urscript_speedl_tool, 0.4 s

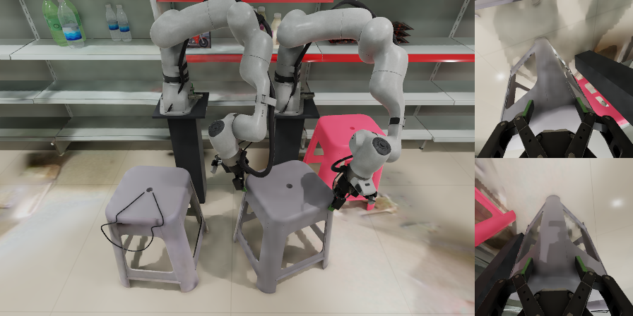R 391 910 802, -26 96 13, -39 2 -92, 86. L 39 899 908, 34 93 12, 21 -20 96, 86. Camera 1349, 0 64 77, 100 0 0

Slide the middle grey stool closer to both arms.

speedl(in_tool([-0.028, -0.091, 0.015, -0.05, -0.08, -0.60]), a=5) # right
rq_move(0) # right
speedl(in_tool([-0.029, -0.153, -0.023, -0.03, 0.24, -0.57]), a=5) # left
rq_move(0) # left
